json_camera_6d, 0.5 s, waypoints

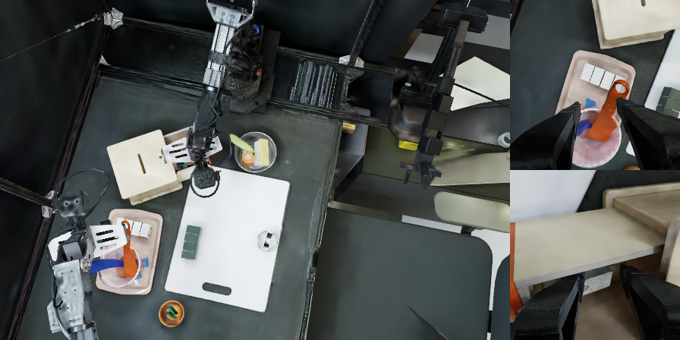R -191 -25 1255, -33 34 88, -88 23 -41, 28. L -344 130 1021, -9 -22 97, 97 -22 4, 29. Camera 1286, 1 -25 -97
{"right": {"position": [-0.191, -0.025, 1.255], "rotation": [0.342, 0.913, -0.222, -0.881, 0.230, -0.413], "gripper": 0.028}, "left": {"position": [-0.344, 0.130, 1.021], "rotation": [-0.202, -0.950, -0.238, 0.975, -0.218, 0.043], "gripper": 0.029}}

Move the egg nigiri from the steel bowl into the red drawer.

{"right": {"position": [-0.186, -0.041, 1.234], "rotation": [0.342, 0.913, -0.222, -0.881, 0.230, -0.413], "gripper": 0.028}, "left": {"position": [-0.344, 0.130, 1.021], "rotation": [-0.203, -0.950, -0.237, 0.975, -0.219, 0.042], "gripper": 0.030}}
